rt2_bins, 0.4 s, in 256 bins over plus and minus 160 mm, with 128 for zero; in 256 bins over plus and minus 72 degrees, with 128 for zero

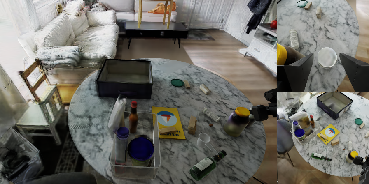R 336 -306 107, 64 -25 -73, -36 -93 0, 57. Camera 289 462 608, 59 -51 -62, -63 -77 4

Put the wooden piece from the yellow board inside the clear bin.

0 121 135 149 131 128 126 87
